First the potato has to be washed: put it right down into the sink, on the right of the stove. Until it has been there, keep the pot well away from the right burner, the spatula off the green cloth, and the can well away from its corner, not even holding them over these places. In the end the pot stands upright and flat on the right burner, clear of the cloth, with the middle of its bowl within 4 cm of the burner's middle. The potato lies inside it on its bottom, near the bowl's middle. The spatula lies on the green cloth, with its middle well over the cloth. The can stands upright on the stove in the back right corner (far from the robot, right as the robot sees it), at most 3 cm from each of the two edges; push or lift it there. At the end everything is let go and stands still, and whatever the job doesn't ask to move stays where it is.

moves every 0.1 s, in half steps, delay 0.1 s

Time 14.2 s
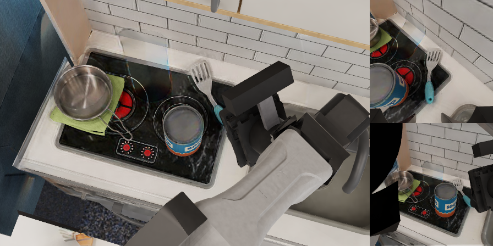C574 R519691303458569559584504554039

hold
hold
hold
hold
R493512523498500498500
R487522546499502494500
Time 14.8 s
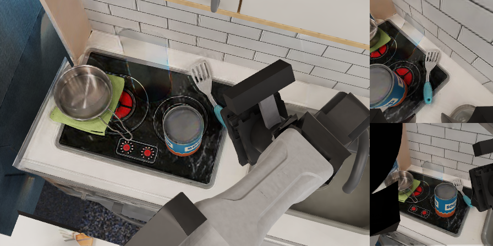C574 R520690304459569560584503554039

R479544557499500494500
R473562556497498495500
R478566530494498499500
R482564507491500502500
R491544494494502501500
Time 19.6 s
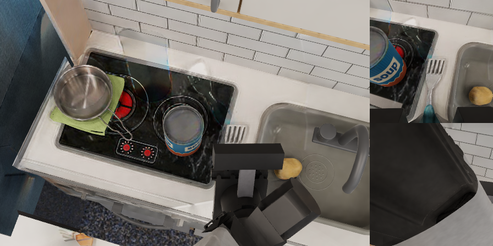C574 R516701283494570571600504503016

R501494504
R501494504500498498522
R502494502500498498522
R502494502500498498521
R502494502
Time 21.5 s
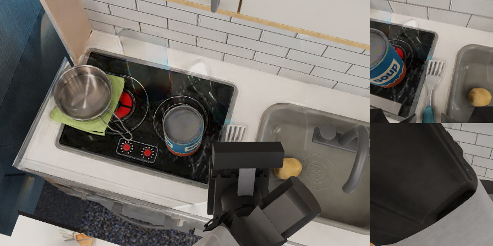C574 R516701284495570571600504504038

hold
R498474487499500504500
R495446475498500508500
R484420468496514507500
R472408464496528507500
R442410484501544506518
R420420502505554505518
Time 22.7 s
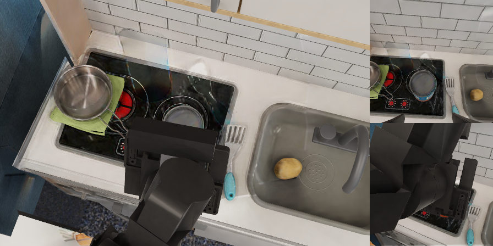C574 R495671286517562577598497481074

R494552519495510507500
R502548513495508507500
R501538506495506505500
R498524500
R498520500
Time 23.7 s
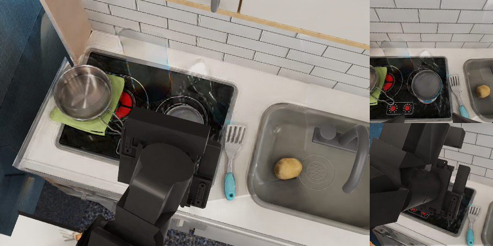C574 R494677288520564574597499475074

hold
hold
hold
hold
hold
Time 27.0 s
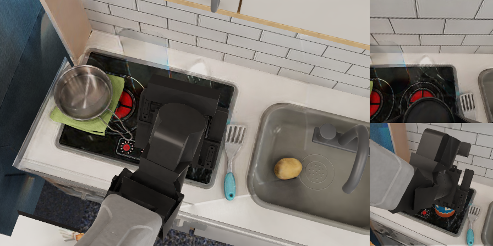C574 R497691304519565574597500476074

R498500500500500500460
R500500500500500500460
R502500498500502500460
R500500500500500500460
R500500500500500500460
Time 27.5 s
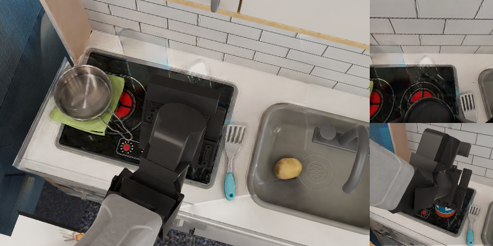C574 R497691304519565574597500476061

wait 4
R498480498496502499490
R497462495494502501490
R498456532
R499454569
R523472588500496500490
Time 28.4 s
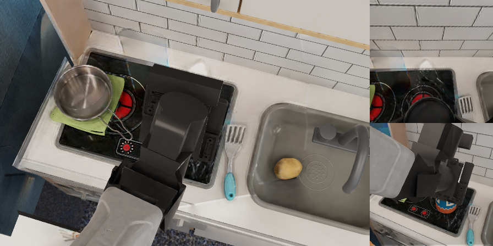C574 R498686308519565574597499476061

R547500581498494500490
R571528545496498499490
R584536521496500497490
R560538508
R533534511498498498490
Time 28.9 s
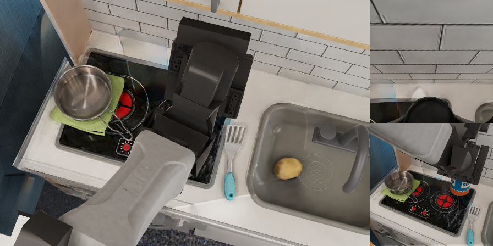C574 R510688322519565574597500475061

R506520509
R497512505500498498490
R497500504
R497500504
hold
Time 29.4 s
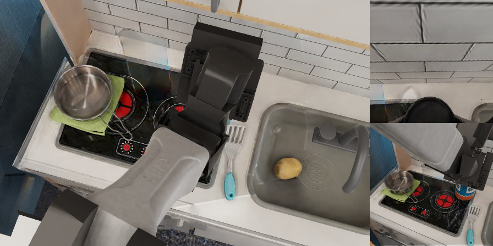C574 R511690322519565574597500475061

hold
R498504498
R498504498
R498504498498500500514
R498504498498500500513
R498504498498500500513
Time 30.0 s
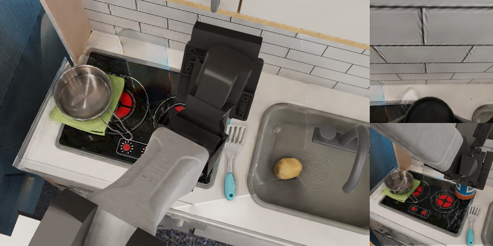C574 R511690323519564574597500475073

R499504496
R501504496
R501504496
R501504496
R499504496
R499504496
R499504496
R499504496
R499504496
R498504498
R498504498
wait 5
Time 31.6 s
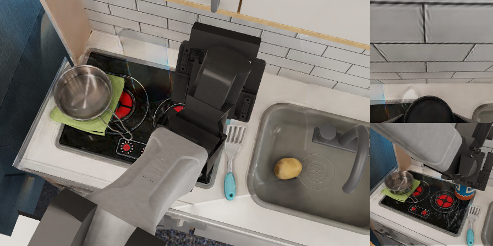C574 R511691322520565574597499475074

R488494467495498503500
R476488436489496506500
R464462403488494508500
R458428392493494507500
R454420391494492509473
R445438387489488514473
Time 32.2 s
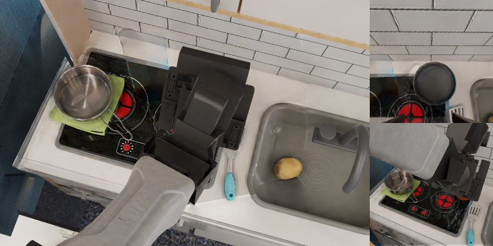C574 R505687308516570569597501477067

R418466419479482522471
R393486444472480527492
R374504489466478528492
R364504526466476526507
R379498564475478522500
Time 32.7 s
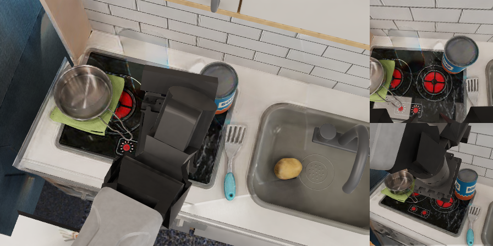C574 R485682298497581558599510491033

R395502575478482516500
R423506570487490512500
R444506568496494507500
R469512551499500504500
R488518542
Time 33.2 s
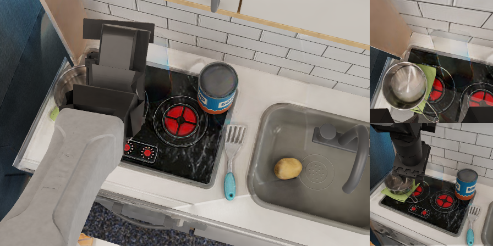C574 R468687310484587547599517503032

R500506533504504501500
R502492529508504500500
R504480529510504500500
R504476529510504500500
R503478527510504500500
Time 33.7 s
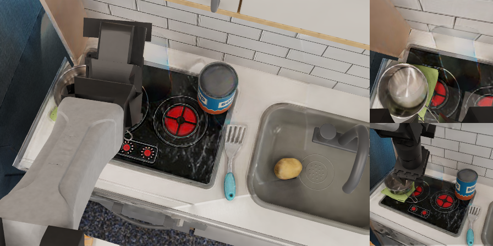C574 R467691311484588546599517502032

R503478525510504500500
R504480523508504500500
R503484515506502501500
R500490508
R500496502
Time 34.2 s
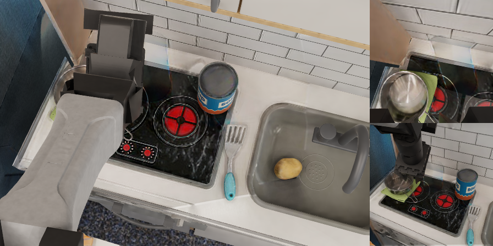C574 R468688315485586550599517501032

hold
hold
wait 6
R495514513502500498500
R494530531504500499500
R492548539
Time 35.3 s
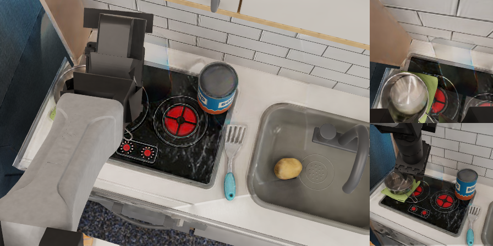C574 R468689316485585551599517502032

R490562539
R492556529498502500500
R496544522
R500524518
R503512515
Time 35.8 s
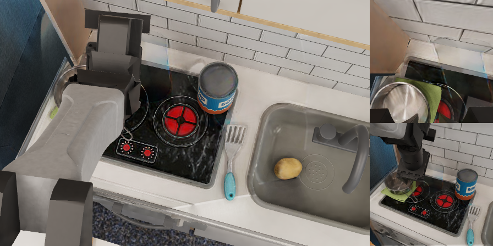C574 R465698319483586549598518502032

R504510511
R503510507
R503512507
R503512505
R504512503
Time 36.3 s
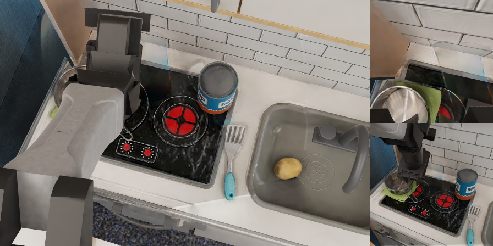C574 R466698321484585550598518502032

R504508503
R502502502
hold
hold
hold
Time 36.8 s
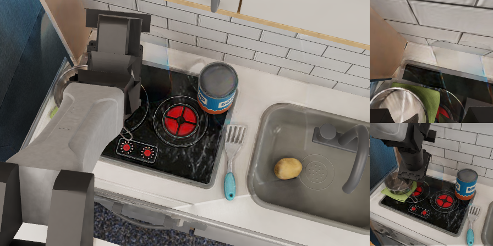C574 R466699321485585550599517501032

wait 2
R500500498498498500468
R500500498498498500468
R500500498498498500482
R499504494
R499504494
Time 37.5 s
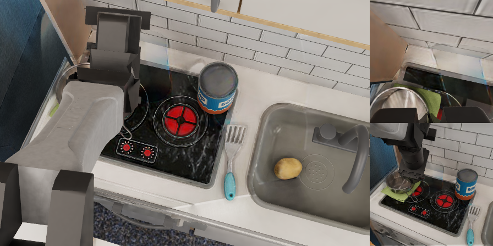C574 R466698322485585551599517501004

R499504494
R499504494
R499504494
R499504494
R499504496
R499504496
R499502496
R499502496
R501502496
R501502496
R499502496
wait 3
R500484490496504501496
R501466484494506501496
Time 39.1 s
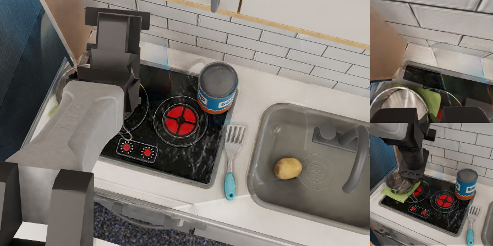C574 R466699321485586550599517501004

R516460460494518501496
R532458441496530501496
R566456436506542499496
R598460440513552498496
R625470454515556497496
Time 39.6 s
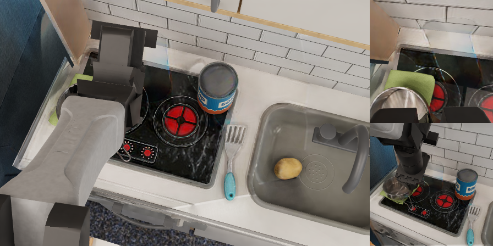C574 R472696308491589545598517487004

R635478468515556497496
R630488483517548495496
R621496487515540495496
R598500497515532495496
R580506506515526495496
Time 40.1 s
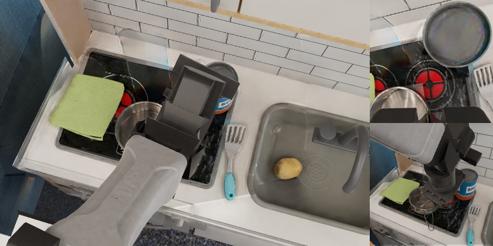C574 R496697299505589546589516458004

R551516512513518496496
R528522514509512498496
R516506522511508496496
R515494529511506494496
R512494523509506496496
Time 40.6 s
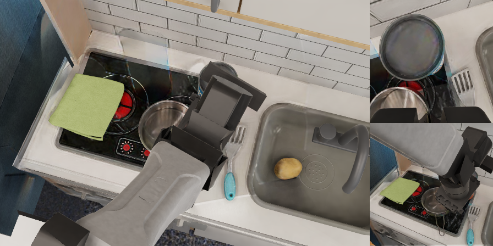C574 R501699300509588548587516454004

R513494519509506496496
R515494519509506496496
R515494517509506496496
R515494517509506496496
R515494517509506496496
R511494514507506497529
R508494512505504497529
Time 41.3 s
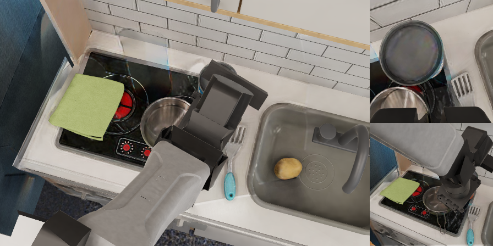C574 R502699302510586550587517453007

R505496507502502498525
R504496503
hold
hold
hold
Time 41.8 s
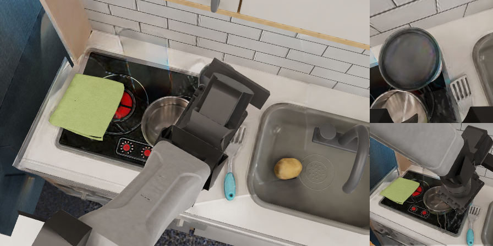C574 R503699302512586550586516452033

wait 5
R495476485498496502500
R490452469493494505500
R488422459496482501500
R492396456501474496500
R509408436504454489500
R519436414505436483500
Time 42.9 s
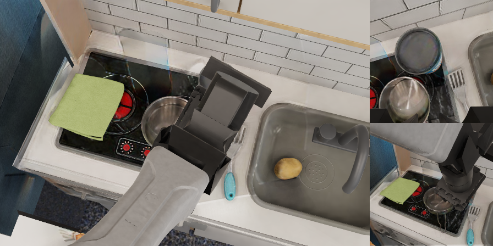C574 R503686297509586551591515460033

R531476396504426478508
R536502389505422476508
R535524397504430478508
R536530411506438479500
R527530444507454483500
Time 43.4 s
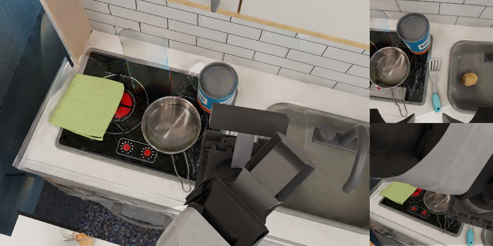C574 R514683280502583555599504490042

R520532469507468487500
R501540494503480495500
R488550508502488502500
R484542509501492504500
R489526506502494502500
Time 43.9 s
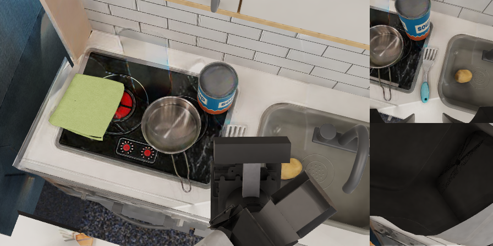C574 R518689274498583556600500503043

R491512504
R491508504
R489508502
R489508502
R490508500
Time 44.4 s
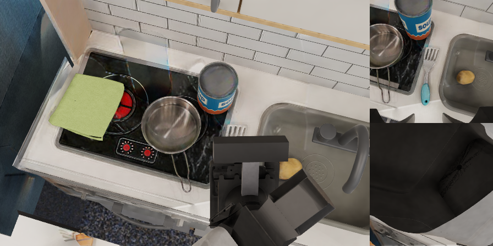C574 R518690275498582557600499504043

R492506498
R496502499
hold
hold
hold
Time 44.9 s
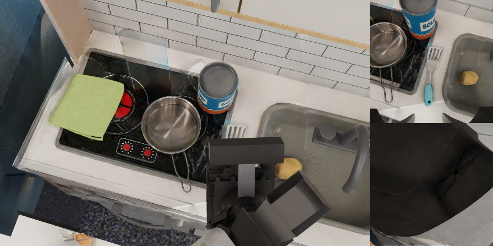C574 R517691275497582557600500506043

R507508526503502496500
R517516550505504493500
R511538555505504495500
R509554547500506498500
R507552524498508500500
R502546509496508501500
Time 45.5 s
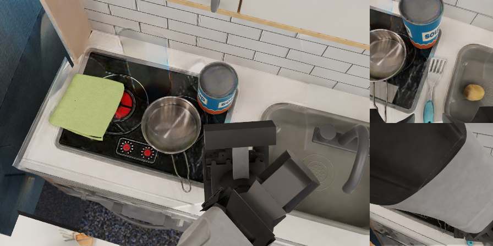C574 R516697283496581559600499509043

R504526501496508501500
R508512500496506499500
R510504500496506499500
R510502500496506499500
R509502498496506499500
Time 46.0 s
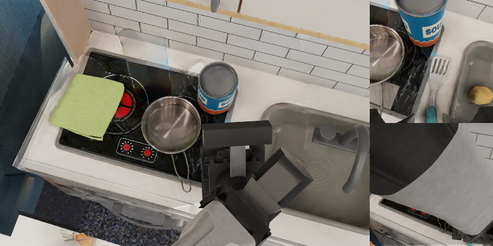C574 R515701284495581558600500508043

R508502500496506499500
R508500500
R508500502
R507496504
R505496503
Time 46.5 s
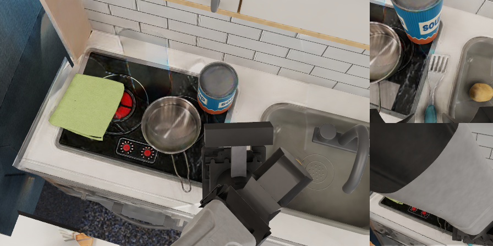C574 R516702283497582556600500505043

R504496503
hold
hold
R500498500502500500460
R500500500500500500460
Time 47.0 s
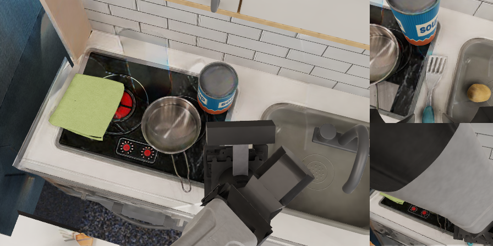C574 R516702283497582557600500505030

R500500500500500500470
R498500500500500500484
R500500500500500500484
R500500500500500500484
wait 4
R495472495498502502490
R490444490497502505490
R458422473495510507490
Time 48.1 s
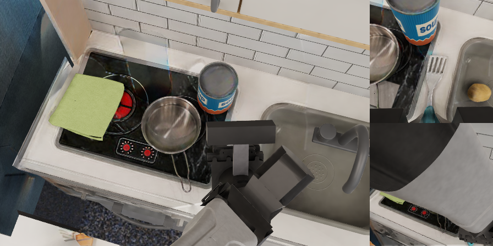C574 R516700283496583556600501505016

R429408459495516505490
R392418458495526503490
R363444459495536505490
R350476487496540507490
R355492514501544506490
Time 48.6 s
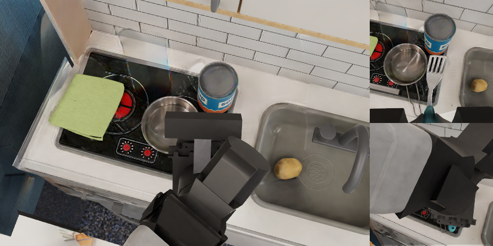C574 R497682281505581559600497496016

R365502553505544507490
R376506579509546506490
R385518596511544506490
R391526607509540506490
R404528615511534504490
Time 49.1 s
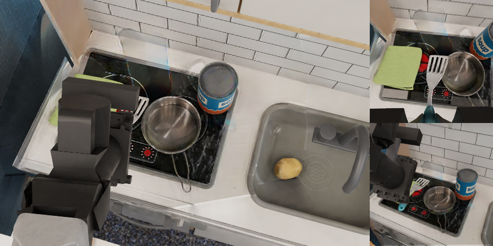C574 R465687294508583555599500485016

R409530621514526503490
R433536601514518503490
R453542580512512500490
R485542546506508499490
R506538524502506498490
